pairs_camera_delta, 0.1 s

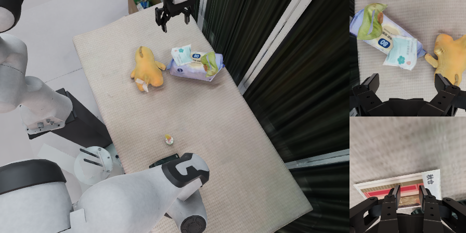R 32 241 912, -5 -13 99, -100 8 -4, 30. L 4 -351 884, 7 45 89, -91 40 -13, 85. Camera 968, 0 -30 -95

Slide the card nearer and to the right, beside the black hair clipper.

R: position x=+7 y=-23 z=+0 rotation rx=-0.5 ry=+1.0 rz=+1.3 grip=+1 | L: position x=+0 y=+0 z=+0 rotation rx=+0.1 ry=-0.1 rz=+0.0 grip=-1
